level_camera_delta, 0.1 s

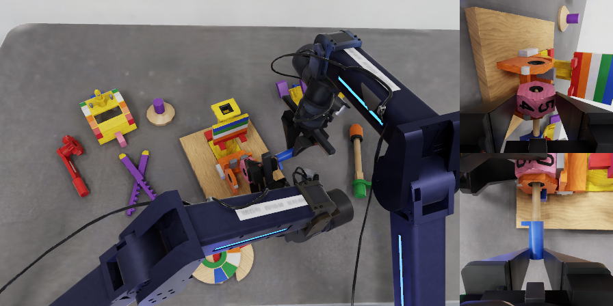R 151 634 384, -18 96 -22, -43 13 89, 18. L 58 636 327, -40 49 78, -20 -87 44, 46. Camera 700, 2 86 51, 100 -2 0

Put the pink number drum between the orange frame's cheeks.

R498500499499500500482 L500500500500500500454
